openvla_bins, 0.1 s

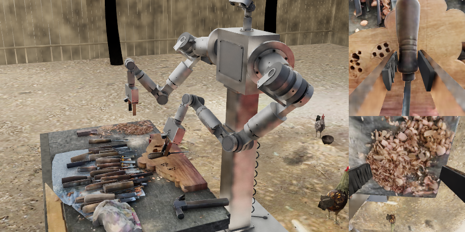R -271 -30 2383, 0 95 32, -36 -30 88, 96. L -50 186 1905, -38 90 19, -32 -32 89, 27. Camera 908, 0 -94 -34

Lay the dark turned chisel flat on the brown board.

128 128 128 128 128 128 255 127 128 127 128 128 128 0
